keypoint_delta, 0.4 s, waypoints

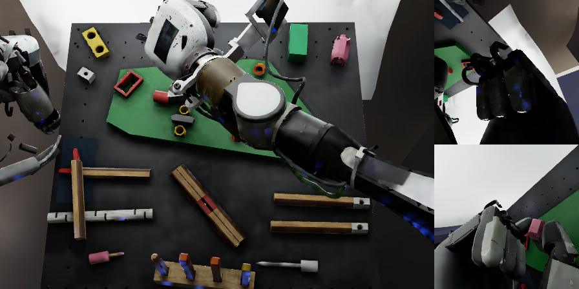R -40 728 445, -9 98 18, 74 19 -64, 15, tips 41 90 64, 42 49 70, 23 74 2, 36 73 -13, 47 71 -29. L -265 738 351, 57 81 -13, -42 42 80, 29, tips 35 -99 76, 32 -42 79, 25 -73 17, 41 -70 5, 56 -67 -8. Camera 854, -3 93 37, 100 3 0

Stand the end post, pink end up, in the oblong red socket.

R377504480570488538551479559t500500500i500500500 L442505473529482519547458531t500500500i500499500
